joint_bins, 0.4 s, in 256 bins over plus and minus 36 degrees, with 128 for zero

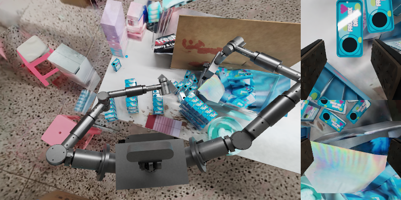R joints 2 23 -8 -95 112 66 -19, 479 -427 287, 3 5 -100, 80 -60 0, 78. L joints 5 114 -22 -47 -62 61 -32, 469 -196 130, 23 -30 -93, -79 -61 0, 47. Camera -4 -3 1340, 29 -2 -96, -8 -100 0

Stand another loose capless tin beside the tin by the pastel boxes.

128 128 128 128 128 128 128 255 128 129 128 131 127 127 130 151
